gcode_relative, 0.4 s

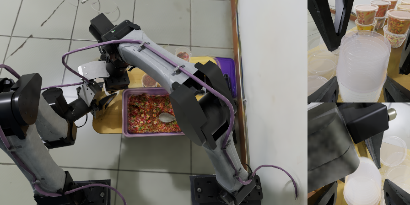R 335 121 79, -10 36 -93, 97 26 -1, 53. L 330 134 30, 61 -75 -26, -77 -63 1, 50. Camera 60 1 727, 30 -3 -95, -4 -100 2

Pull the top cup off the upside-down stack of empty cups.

T1 G91 G1 X-1.6 Y1.4 Z-0.3 A0.0 B0.1 C0.5 S52.7
T2 G91 G1 X-0.3 Y0.0 Z-0.9 A0.0 B0.2 C0.0 S48.1
